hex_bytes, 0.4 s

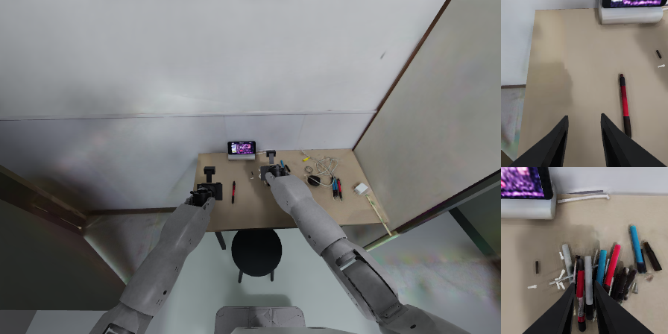R 97 783 564, -6 76 64, 100 1 8, 23. L -160 745 446, 1 74 67, 100 0 -1, 36. Base. Head 0 53. Camera 841, 0 80 60, 100 -1 0

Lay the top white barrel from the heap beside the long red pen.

7EF7E781582380B7F3C0380D8097F67FC80780095D800800800800800
